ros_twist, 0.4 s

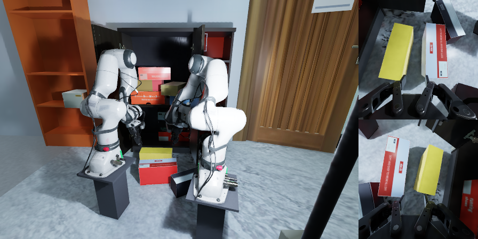R 434 49 296, 10 33 -94, 86 45 26, 57. L 355 298 273, 4 -34 -94, -91 -40 10, 57. Camera -730 -333 921, 91 26 -33, 27 -96 1

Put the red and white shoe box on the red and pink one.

right_twist: {linear: {x: -0.041, y: -0.057, z: -0.073}, angular: {x: -0.13, y: 0.19, z: -0.06}}
right_gripper: {position: 0.056}
left_twist: {linear: {x: -0.061, y: 0.012, z: -0.065}, angular: {x: -0.08, y: 0.19, z: -0.02}}
left_gripper: {position: 0.057}
